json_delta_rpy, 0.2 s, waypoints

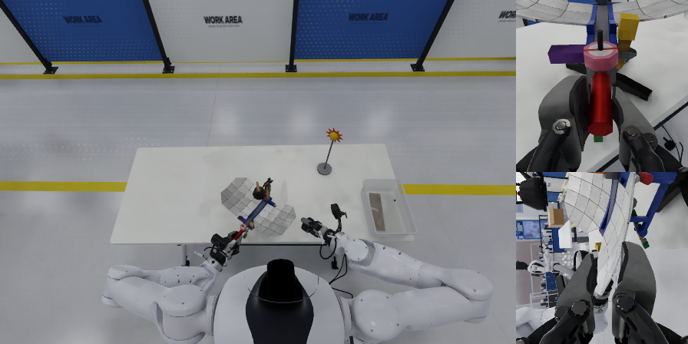R 374 -126 258, 65 69 -30, -2 -38 -92, 21. L 356 148 152, 81 -59 1, -59 -81 1, 17. Camera -94 26 1335, 55 3 -84, 2 -100 -3

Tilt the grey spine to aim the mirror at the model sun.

{"right": {"position": {"x": -30.6, "y": -42.2, "z": -38.5}, "rotation": {"roll": 7.8, "pitch": -2.1, "yaw": -8.3}, "grip": 0.18}, "left": {"position": {"x": 8.5, "y": 12.8, "z": -0.2}, "rotation": {"roll": 0.0, "pitch": -0.2, "yaw": -4.1}, "grip": 0.00}}
